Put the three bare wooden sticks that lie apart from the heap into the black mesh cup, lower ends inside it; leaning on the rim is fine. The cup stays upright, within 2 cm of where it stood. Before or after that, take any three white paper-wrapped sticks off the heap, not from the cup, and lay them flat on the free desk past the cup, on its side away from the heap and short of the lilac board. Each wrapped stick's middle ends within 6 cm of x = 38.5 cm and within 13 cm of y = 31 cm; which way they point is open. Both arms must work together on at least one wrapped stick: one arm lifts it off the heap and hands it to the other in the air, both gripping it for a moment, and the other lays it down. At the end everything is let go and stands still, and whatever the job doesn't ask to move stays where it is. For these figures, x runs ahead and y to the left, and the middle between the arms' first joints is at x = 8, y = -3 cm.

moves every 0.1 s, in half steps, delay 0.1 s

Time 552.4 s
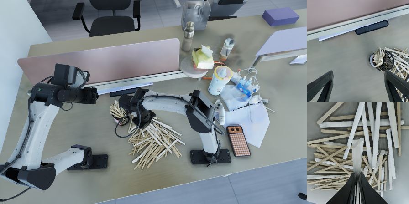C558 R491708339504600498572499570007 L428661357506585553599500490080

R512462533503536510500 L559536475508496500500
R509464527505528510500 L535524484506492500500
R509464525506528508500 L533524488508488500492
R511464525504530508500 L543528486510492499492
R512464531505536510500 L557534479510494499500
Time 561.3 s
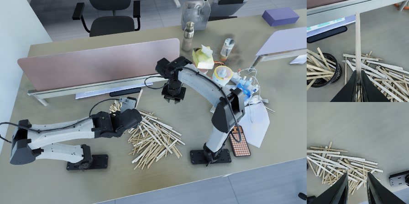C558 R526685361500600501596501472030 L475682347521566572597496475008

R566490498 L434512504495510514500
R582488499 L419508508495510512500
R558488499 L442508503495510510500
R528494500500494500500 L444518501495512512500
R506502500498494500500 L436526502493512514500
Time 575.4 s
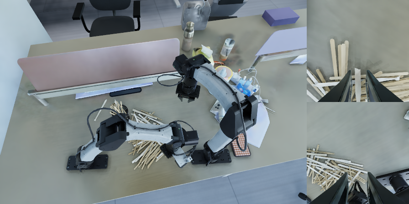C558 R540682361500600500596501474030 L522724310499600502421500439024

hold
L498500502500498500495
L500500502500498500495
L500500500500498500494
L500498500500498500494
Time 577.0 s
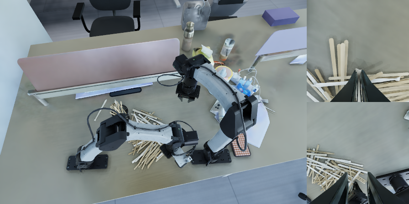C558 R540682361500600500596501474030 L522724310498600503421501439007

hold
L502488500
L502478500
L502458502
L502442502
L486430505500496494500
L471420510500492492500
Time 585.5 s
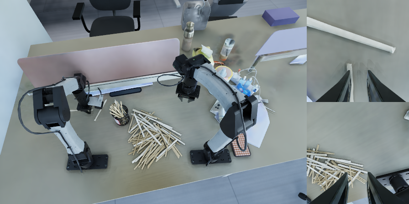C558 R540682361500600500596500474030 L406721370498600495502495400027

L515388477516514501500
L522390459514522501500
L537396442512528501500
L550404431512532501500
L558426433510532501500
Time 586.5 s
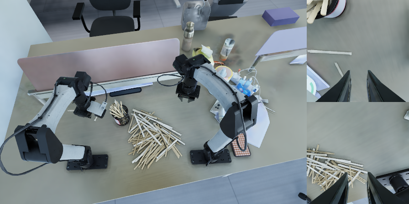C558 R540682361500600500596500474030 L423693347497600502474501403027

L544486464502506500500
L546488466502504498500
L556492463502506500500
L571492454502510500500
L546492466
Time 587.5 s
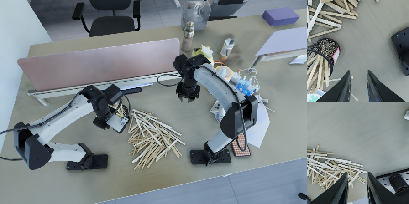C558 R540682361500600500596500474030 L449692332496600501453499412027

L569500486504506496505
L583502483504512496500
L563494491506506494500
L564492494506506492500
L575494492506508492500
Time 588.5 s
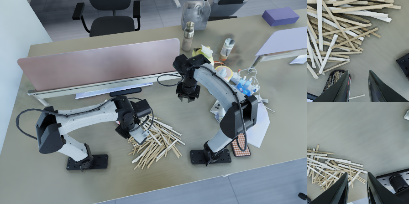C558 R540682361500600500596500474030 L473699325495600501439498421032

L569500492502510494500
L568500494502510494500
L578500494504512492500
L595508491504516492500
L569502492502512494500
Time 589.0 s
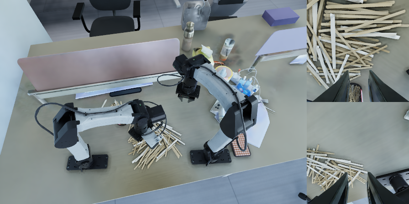C558 R540682361500600500596500474030 L488703323496600501432498427032

L568508494502512494500
L572508496502512492500
L576514494502514492500
L558510493502512494500
L546508497502510494500
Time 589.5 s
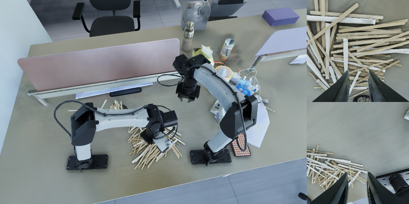C558 R540682361500600500596500474030 L499709321496600501428498431032

L540508498502510494500
L536510498502510494500
L532508498502510494500
L530504498502510494500
L528502498502508494500
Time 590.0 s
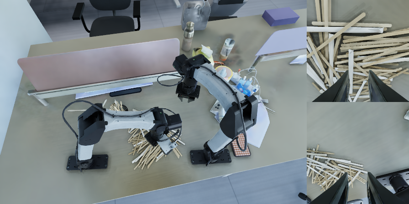C558 R540682361500600500596500474030 L503714321496600501426498433032

L528502498502508494500
L528502498502508494500
L526500497502508494500
L524496499502508494500
L522492499502508494500
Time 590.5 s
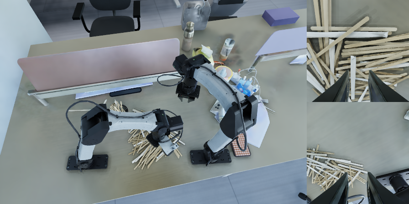C558 R540682361500600500596500474030 L505717320496600502425498434032

L520490499502506494500
L520488499502506494500
L520488499502506494500
L516490501502506496500
L510494501
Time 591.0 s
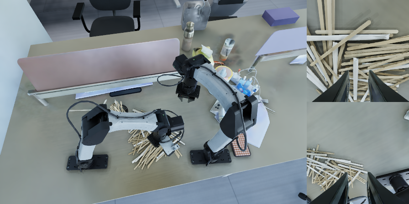C558 R540682361500600500596500474030 L507716320498600502424500435032

L504498500
hold
hold
hold
L502510502502504498495
L504518502502508498495
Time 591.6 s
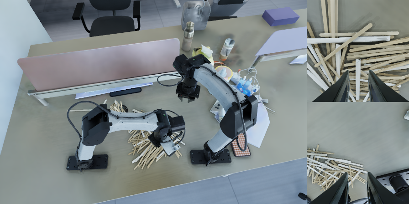C558 R540682361500600500596500474030 L508715320499600502423501437031

L500526500502510500494
L490528497500508506500
L484530497500506506500
L482532497500504506500
L482532497500502506500
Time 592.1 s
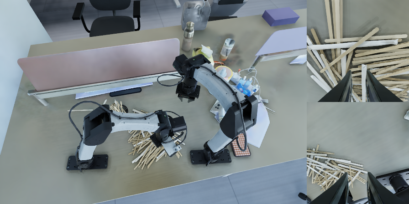C558 R540682361500600500596500474030 L511718321502600503420504440024

L480530497500500508500
L480526497500500508500
L480522497500500506500
L482518497
L480516497500500506500
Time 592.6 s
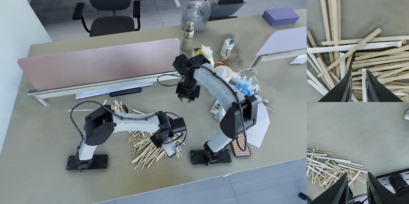C558 R540682361500600500596500474030 L511720321502600503420504441024

L482514497500500506500
L482514497500500506500
L486510499
L492506500
L496502500
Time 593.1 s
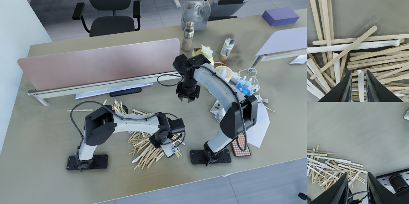C558 R540682361500600500596500474030 L509722320500600503419502441024

hold
L500500500500500500495
L500500500500500500495
L500498500500500500494
L500498500500500500494
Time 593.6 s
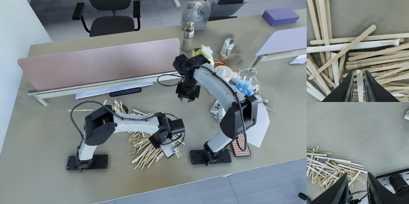C558 R540682361500600500596500474030 L509722320499600503419501441019

L500498500500500500494
L500500500500500500494
L500500500500500500495
L500500500500500500495
L500500500500500500495
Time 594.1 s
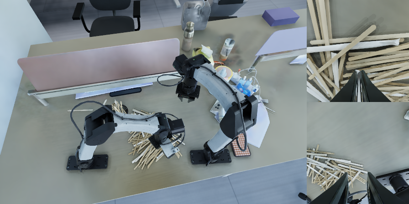C558 R540682361500600500596500474030 L509722320499600503419501441008

L500500500500500500495
L500500500500500500495
L500500500500500500507
hold
hold
hold
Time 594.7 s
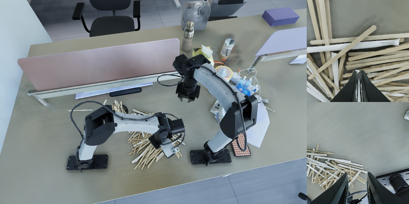C558 R540682361500600500596500474030 L509722320499600503419501441008

hold
L500488500
L500478500
L500458500
L502438500
L496418494502494492500
L487404487503490486500
L463396476503482484500
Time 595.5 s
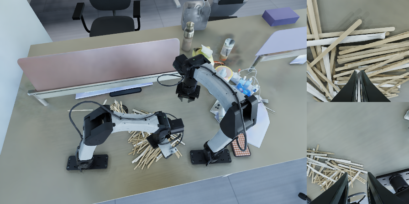C558 R540682361500600500596500474030 L504718319494600502419496441008

L436402468503474488500
L418426467500472494500
L421444472500472494500
L423452478500472496500
L421456482500472496500
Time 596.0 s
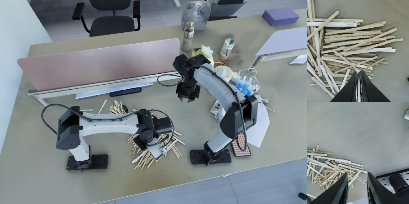C558 R540682361500600500596500474030 L491703313498600503426501433008

L419460487500472496500
L416462491500472496500
L416468499500472496500
L416472505500472496500
L413476511500472496500
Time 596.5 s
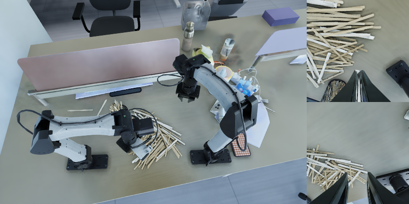C558 R540682361500600500596500474030 L474696310498600503435501424008

L413482517500472496500
L413486521500472496500
L413488523500474498500
L414492525500478498500
L416496527500482498500
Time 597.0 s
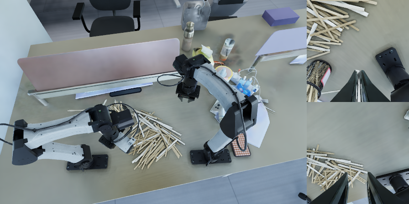C558 R540682361500600500596500474030 L456693314499600503450502413008

L416500529500484498500
L418504532500486500500
L420506534500488500500
L422508536500492500500
L424512538500494500500
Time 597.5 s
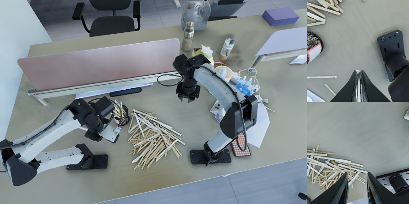C558 R540682361500600500596500474030 L439694322498600503467502406008

L428514540500496500500
L431516544500496500500
L437520551502496498500
L441526551500496500500
L443528551498494500500
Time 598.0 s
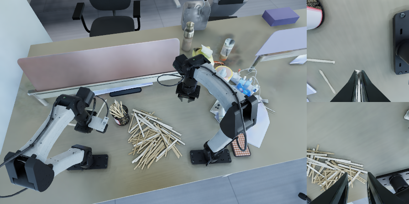C558 R540682361500600500596500474030 L424698333498600504479503402008

L462518530
L466520534498496500500
L463522548502492498500
L457528560502486498500
L458532564500484498500
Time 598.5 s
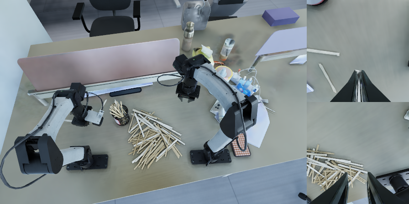C558 R540682361500600500596500474030 L415704342497600502485501401008

L464528568502482498500
L466526576504482498500
L470528572506482498500
L474528565506482498500
L479524553506482498500
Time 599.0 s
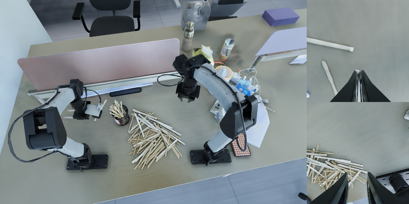C558 R540682361500600500596500474030 L409714355497600499493499400008

L484514543506482498500
L486512533506484498500
L488512527506486500500
L489512523506488498500
L489512517504490498500
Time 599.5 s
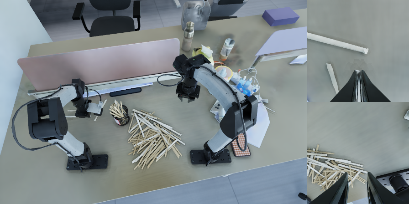C558 R540682361500600500596500474030 L407720361497600500497500400008

L491512512502490498500
L491514510502490498500
L492514508502490498500
L494516504500490498500
L494512498498490498500
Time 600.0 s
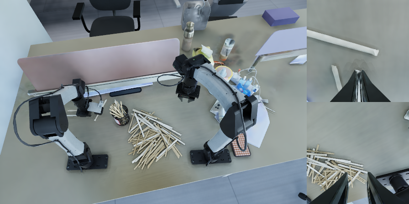C558 R540682361500600500596500474030 L407723363497600502498502400008

L494508498498490498500
L494504498500490498500
L494502498500490498500
L494502498500490498500
L494502498500492498500
L496502498500492498500
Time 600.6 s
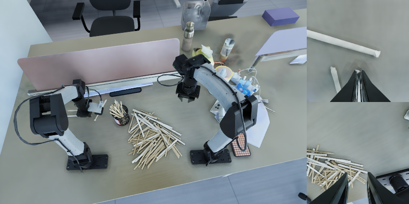C558 R540682361500600500596500474030 L406724364497600501500501400008

hold
hold
hold
L502502498500500498520
L502500498500500498520
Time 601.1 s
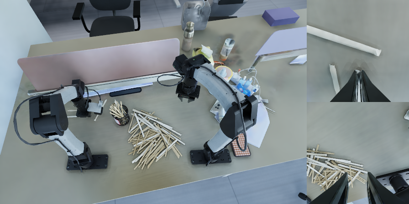C558 R540682361500600500596500474030 L406724363497600501503501400012

L502500502500502500511
L500498504
L500498504
L500496504
L500488504
L500480504
L500464506
L499448510
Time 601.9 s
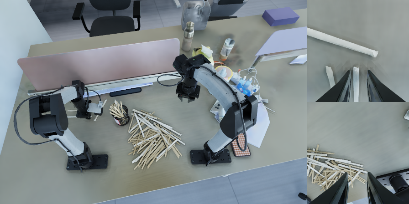C558 R540682361500600500596500474030 L406724362498600499503499400027

L497426514508500502500
L497412512512500503500
L498400504514502503506
L498394496512502503506
L497384484512502503509
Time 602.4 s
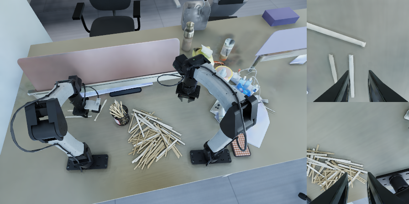C558 R540682361500600500596500474030 L406712359498600497503497400031

L497378476512502503507
L497412488512502503500
L496448504514502503500
L496478506508502502500
L496484502
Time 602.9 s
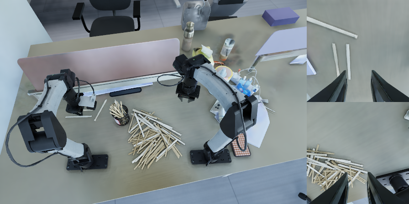C558 R540682361500600500596500474030 L407697355498600500504500400039

L496484502
L496484502
L498484504
L498486504
L498492502
hold
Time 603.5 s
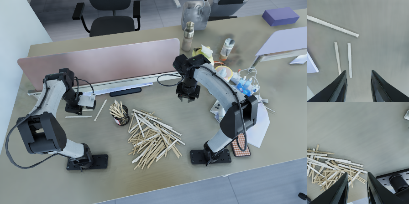C558 R540682361500600500596500474030 L406695356497600502503502400039

hold
hold
hold
hold
hold
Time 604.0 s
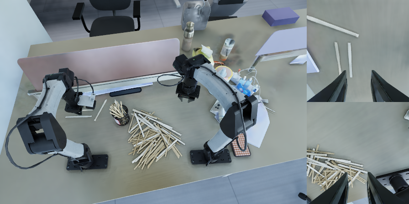C558 R540682361500600500596500474030 L406695356497600502503502400039

hold
hold
hold
hold
hold
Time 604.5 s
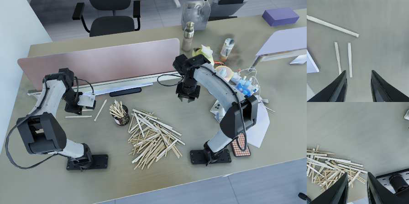C558 R540682361500600500596500474030 L406695356497600502503502400039

hold
hold
hold
hold
hold
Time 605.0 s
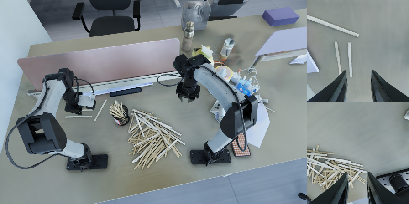C558 R540682361500600500596500474030 L406695356497600502503502400039

done
